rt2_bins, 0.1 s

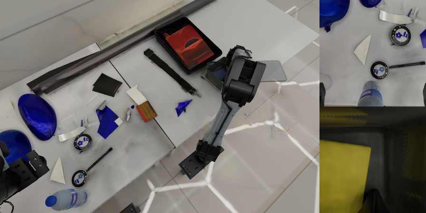R 151 -606 16, -35 -20 -91, -93 -1 36, 0. L 271 275 300, 45 0 -89, 1 -100 0, 98. Camera 9 0 810, 35 -26 -90, -60 -80 0

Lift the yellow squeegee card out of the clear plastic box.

0 126 128 136 128 128 128 255 128 128 128 128 128 128 0
